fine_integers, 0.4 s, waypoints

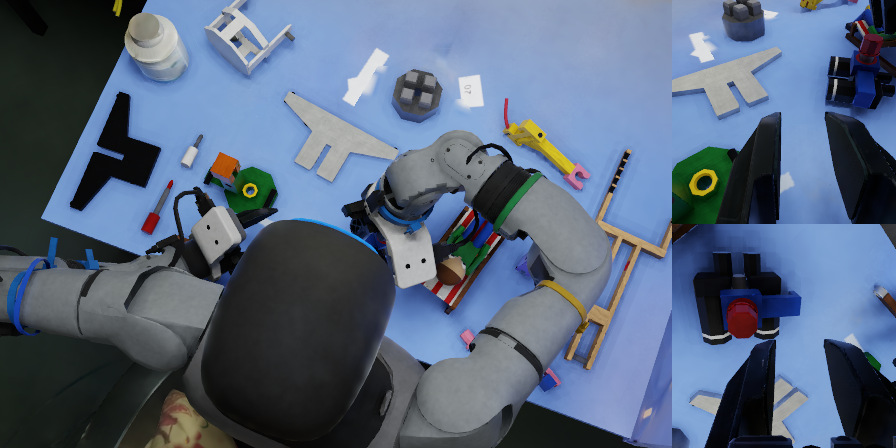R 183 3 97, -18 20 -96, -64 72 27, 27. L 153 115 80, 74 -60 -30, -63 -78 0, 24. Camera -14 -32 1008, 20 8 -98, 36 -93 0
18276,254,9697,10823,-28134,-3818,2745,15278,11474,8008,21279,-7446,15647,2418

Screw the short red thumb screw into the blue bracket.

19751,-1959,9763,17759,-25881,59,2713,15280,11489,7984,21295,-7453,15645,2434
